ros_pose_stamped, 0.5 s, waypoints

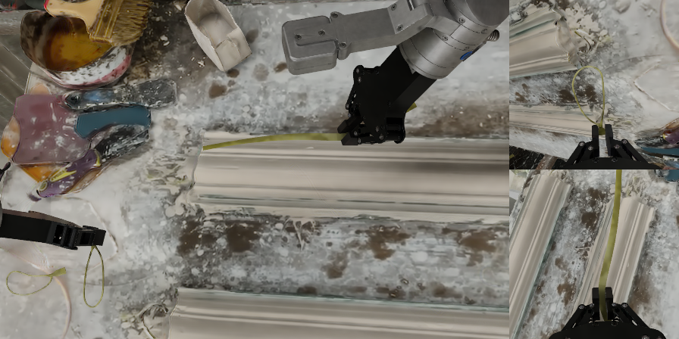R 442 -169 162, -24 54 -81, 94 33 -6, 7. L 327 132 120, 13 -44 -89, 29 87 -39, 8. Camera 150 -231 866, 32 22 -92, 9 -98 -20
right_pose: {position: {x: 0.4418, y: -0.1692, z: 0.1616}, orientation: {x: -0.557, y: -0.770, z: -0.156, w: 0.268}}
right_gripper: {position: 0.0074}
left_pose: {position: {x: 0.3266, y: 0.1319, z: 0.1203}, orientation: {x: 0.131, y: 0.963, z: -0.214, w: 0.094}}
left_gripper: {position: 0.0081}

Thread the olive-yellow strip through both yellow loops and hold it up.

right_pose: {position: {x: 0.4065, y: -0.1433, z: 0.1695}, orientation: {x: -0.501, y: -0.796, z: -0.181, w: 0.288}}
right_gripper: {position: 0.0029}
left_pose: {position: {x: 0.3253, y: 0.1301, z: 0.1308}, orientation: {x: -0.014, y: 0.954, z: -0.288, w: 0.084}}
left_gripper: {position: 0.0039}
